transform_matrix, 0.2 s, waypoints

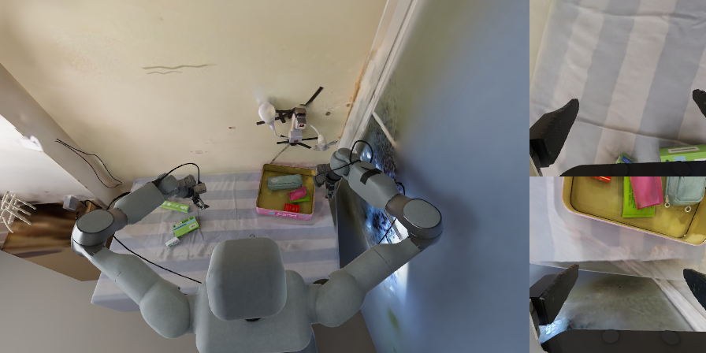R 532 -352 193, 21 1 -98, 98 3 21, 100. L 571 227 106, 24 -33 -91, -94 -32 -13, 100. Camera -108 -35 1357, 53 -3 -85, -8 -100 -1
right matrix: -0.033 0.978 0.207 0.532 0.999 0.032 0.008 -0.352 0.001 0.207 -0.978 0.193; gripper: 0.100
left matrix: 0.245 -0.938 0.244 0.571 -0.887 -0.318 -0.334 0.227 0.391 -0.134 -0.911 0.106; gripper: 0.100

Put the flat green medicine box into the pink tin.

right matrix: -0.039 0.977 0.210 0.532 0.999 0.039 0.002 -0.352 -0.006 0.210 -0.978 0.193
left matrix: 0.334 -0.921 0.202 0.516 -0.869 -0.383 -0.314 0.302 0.366 -0.071 -0.928 0.096
